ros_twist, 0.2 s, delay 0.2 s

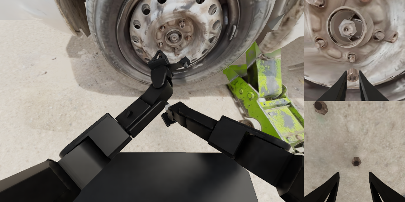R 504 -75 59, 12 7 -99, 48 -87 0, 49. L 660 -9 381, 100 2 0, 1 -45 -89, 19. Base. Camera 220 25 761, 50 0 -87, 0 -100 0

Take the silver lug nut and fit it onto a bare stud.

right_twist: {linear: {x: 0.000, y: 0.000, z: 0.000}, angular: {x: 0.00, y: 0.00, z: 0.00}}
right_gripper: {position: 0.050}
left_twist: {linear: {x: 0.002, y: -0.010, z: 0.000}, angular: {x: -0.02, y: 0.01, z: 0.00}}
left_gripper: {position: 0.007}
cmd_vel: {linear: {x: 0.000, y: 0.000}, angular: {z: 0.00}}
